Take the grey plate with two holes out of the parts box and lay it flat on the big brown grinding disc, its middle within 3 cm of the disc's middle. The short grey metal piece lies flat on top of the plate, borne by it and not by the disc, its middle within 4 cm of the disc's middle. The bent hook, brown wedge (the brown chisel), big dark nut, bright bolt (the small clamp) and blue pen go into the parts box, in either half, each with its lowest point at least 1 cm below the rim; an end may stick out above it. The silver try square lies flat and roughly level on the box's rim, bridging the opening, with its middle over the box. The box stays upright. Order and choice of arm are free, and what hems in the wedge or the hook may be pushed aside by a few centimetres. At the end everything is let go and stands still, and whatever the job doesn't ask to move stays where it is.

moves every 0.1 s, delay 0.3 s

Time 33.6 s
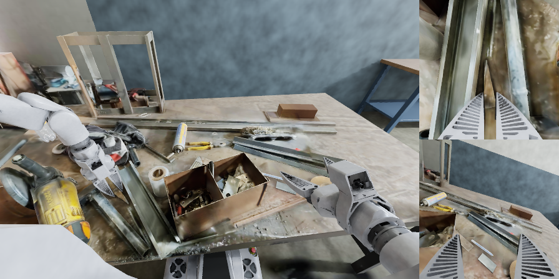C539 R569596338499538593594469514119e547557176 L404652351513599497431507428023e392507298 E500539

L502500500
L502500500
L502499501
L502499501
L501490501
L500481501
L501463502
L502451501
L512441499
L521438494
L533441492503499499490
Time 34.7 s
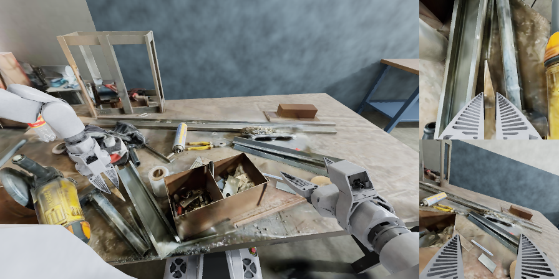C539 R569596338499538593594469514119e547557176 L403643350512599495431505428023e389503294 E500539

L541445490503499499490
L550453487503501499490
L553459486503503500490
L557467485504507503490e504480496
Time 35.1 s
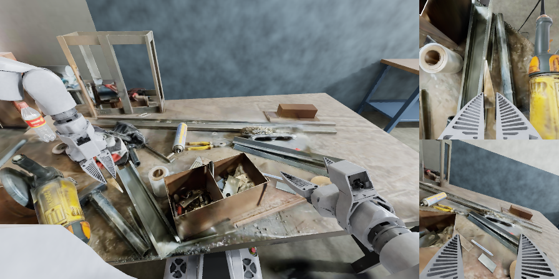C539 R569596338499538592594469514119e547557176 L412622345512599495431505428023e383496280 E500539

L559471485504510505490e512469509
L561475490505512506490
L562483488505512507490
L563495486504511507490
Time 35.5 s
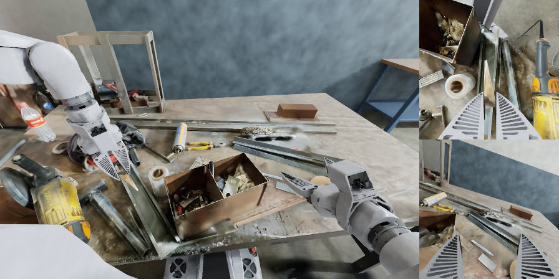C539 R569596338499538592594469514119e547557176 L432608338510600497426505433023e383491275 E500539

L563503488503511507490
L557517492501508506490e562474552
L552528495500505504490e562489551
L539543501500503503490
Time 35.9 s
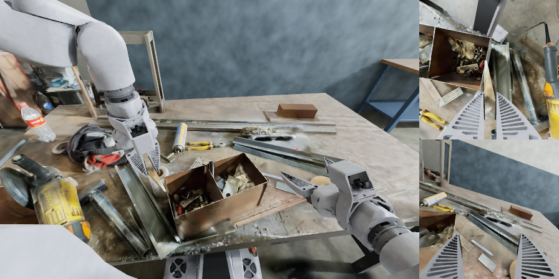C539 R569596338499538592594469514119e547557176 L458601335502600504417504445023e395477287 E500539

L529555504
L517563503
L511565503
L504557500e513543525
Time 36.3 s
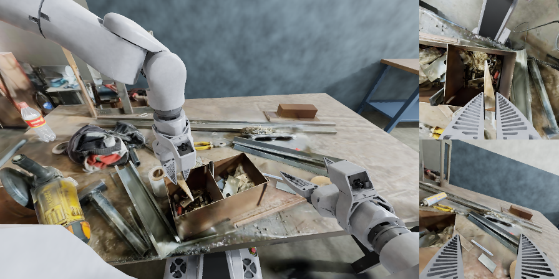C539 R569596338499538592594469514119e547557176 L477613335498600505414501450023e416474305 E500539

L502547499e507539518
L501534499
L501524500
L501512501
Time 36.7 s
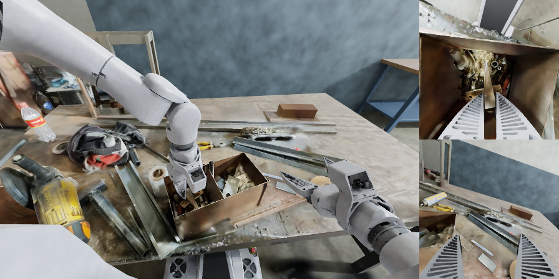C539 R569596338499538592594469514119e547557176 L481635336497600505413500450023e425488317 E500539

L500505501
L500501502
L500500503
L500500503
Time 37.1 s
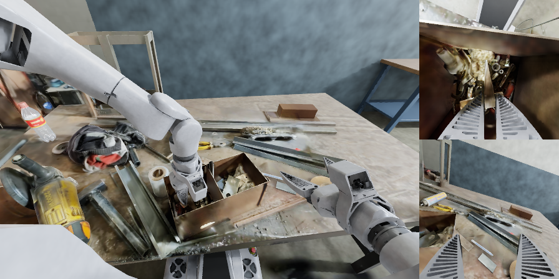C539 R569596338499538592594469514119e547557176 L481643336497600504413500450023e427495320 E500539

L500501503
L500500503
L500500502
L500500502
L500500502
L500500502
L500500502
L501500502
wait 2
R504502506501497497500 L500500501500500500514
R507505512503494494500 L500499501500500500513
R518507524506489490491 L500489501500500500511
R528508533507485487490 L500478501
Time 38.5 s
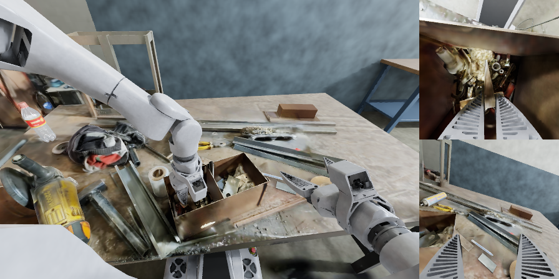C539 R569596338499538593594468514119e549558177 L481643336497600504413500450023e427495320 E500539

R536510540508481486486 L501459499
R539510544508478486492 L500445498
R541512543506477487489 L494435502
R539512541504476488493 L488432504e468465467
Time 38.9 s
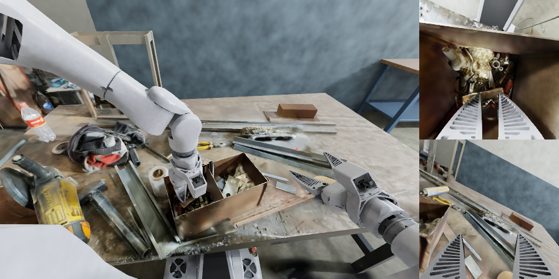C539 R579600347489533594585453526107e561571186 L481638337497600505413500450033e425491318 E500539

R540511538501475487488 L475440510e463473463
R542508537500475486493 L463451514
R544504536499477485489 L451464521
R543502534498478485493 L445471529
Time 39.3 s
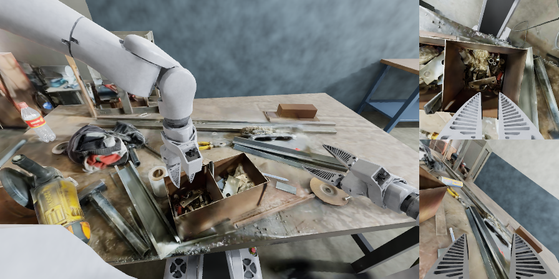C539 R594608361464532588563439548091e589582209 L477614338496600505413499450033e416478308 E500539

R545500528496480483487 L441480531
R549498525495482481491 L440485533e479501477
R544494519495487482489e520457578 L439492533e488501485
R539491515495490484494e512459565 L440493537
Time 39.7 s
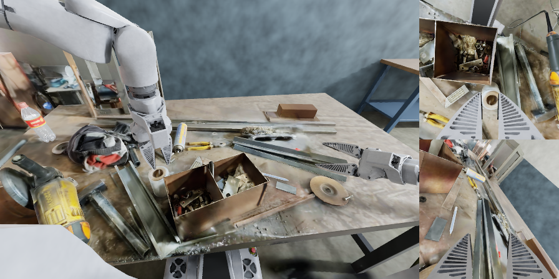C539 R609616371445546570532434568075e611577243 L457601346497600504413499450033e402475295 E500539

R534493506494492485491 L443498533
R529490505495494487494 L446502528
R520499497492493488491 L460503518
R515503493491493488495 L472501512e507496506
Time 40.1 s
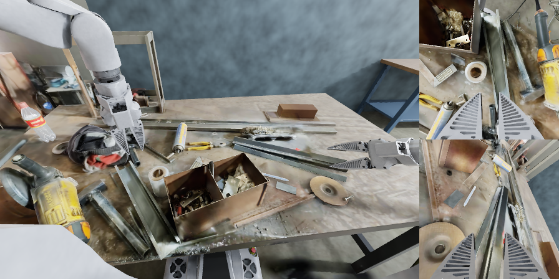C539 R623621374446566552502439580060e618564271 L432598359497600505413500450033e396477290 E500539

R519497491491493487491 L487500506e509490504
R516503483487493487494 L497496504
R517504478485494487489 L503496502
R517507473484495486493 L502498500
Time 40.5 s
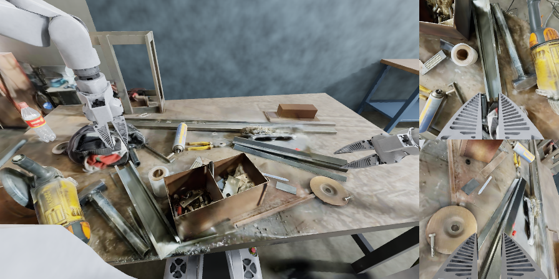C539 R630625370454581536484453587049e619554283 L417600366497600504414499450033e397479292 E500539

R513510470485496486490e516479482 L502499499e508491501
R509515465484497485494 L503499499e509489502
R507514470488498488493 L503495502
R505509478492498491500 L503496501
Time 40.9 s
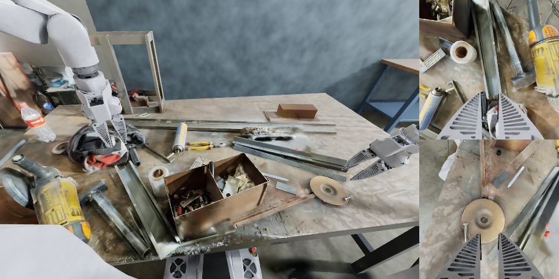C539 R636631357469594510468479593035e624546281 L417600366497600504413499450033e398477293 E500539

R505505486495499495500 L502498500
R503500496 L503499499
R502498502 L503499499
L503499499
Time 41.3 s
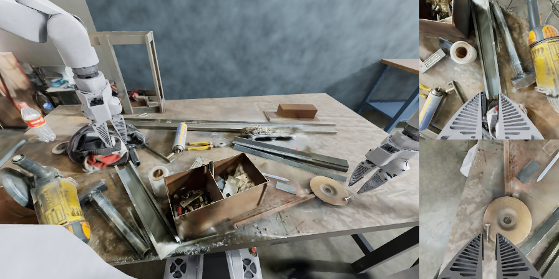C539 R637637346483598494464499593026e628542275 L417599366496600505413499450033e400475293 E500539

L503499499
L503499499
L503499499
hold
hold
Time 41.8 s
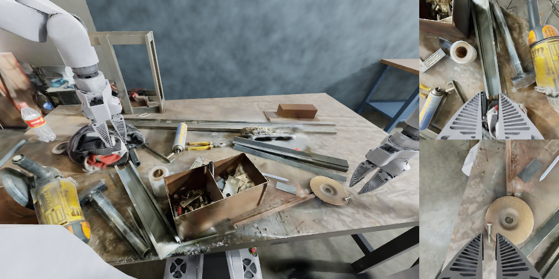C539 R638637346483598494463500593026e628541275 L417599366497600505413499450033e400475293 E500539

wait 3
R500502500
R500504500500500499500
R499507500501501498500
R498510500502501498500
R500514497501501497500
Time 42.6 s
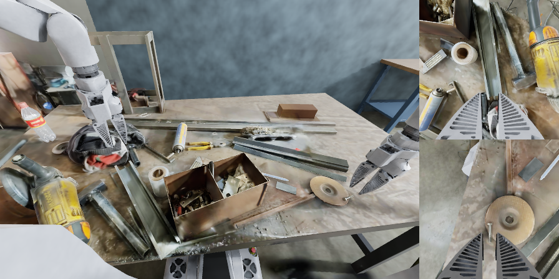C539 R638637345484598494464500593026e628541275 L417599366497600505413500450033e400475293 E500539

R499516497500501497500
R498518498
R497519498
R497517499
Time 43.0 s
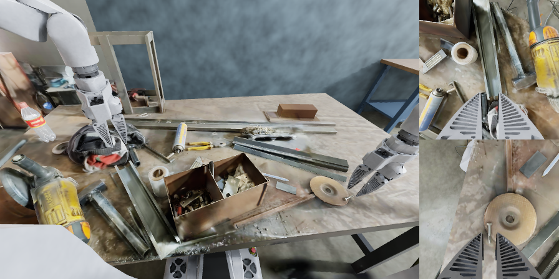C539 R638641346487599496465500594026e629541272 L417599366497600505413500450033e400475293 E500539

R497513499
R498511499e500498500
R498511499e500498500
R498501509
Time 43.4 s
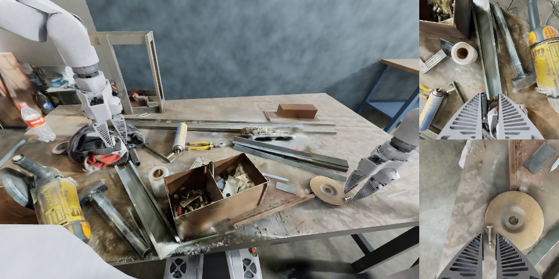C539 R637647345488599495466500594026e628543272 L417599366497600505413500450033e400475293 E500539

R498501506
R499501502501500500479
R499500502501500500479
R499500501501500501494
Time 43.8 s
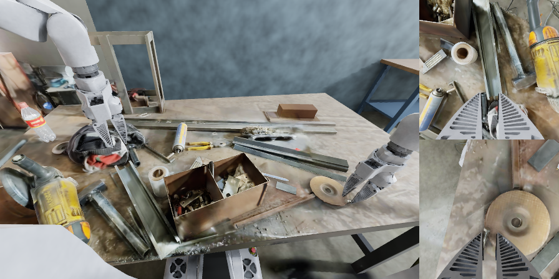C539 R637651344488599495466501594026e628543273 L417599366497600505413500450033e400475293 E500539

R499500501501500501505
R498500501500500501505
R497500500500500500505
R497500500500500500505
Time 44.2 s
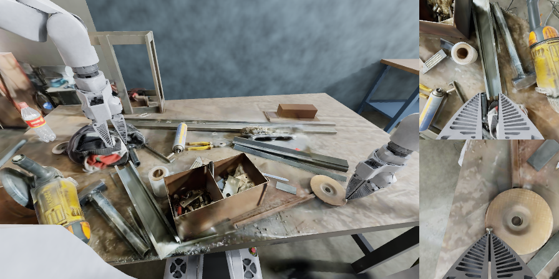C539 R637650345489599496466500594000e628542273 L417599366497600505413500450033e400475293 E500539

R497500500500500501505
R499500500500500501505
R498500500500500501505
R497500500500499501505
